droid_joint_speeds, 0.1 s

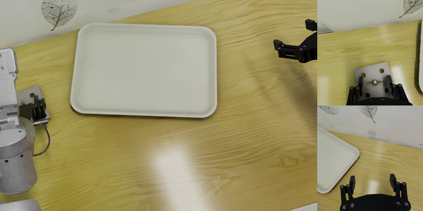R joints -6 13 24 -116 -14 54 54, 455 -315 168, 76 25 -60, 29 -96 -3, 71. L joints -8 5 8 -91 -5 54 5, 534 208 43, 70 1 -72, -6 -100 -7, 47. Camera 120 55 885, 36 -12 -92, -30 -95 0

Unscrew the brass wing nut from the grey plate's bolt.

[0.00, 0.00, 0.00, 0.00, 0.00, 0.00, 0.00, 0.00, 0.01, 0.02, 0.01, 0.08, 0.01, -0.08, -0.01, 0.34]
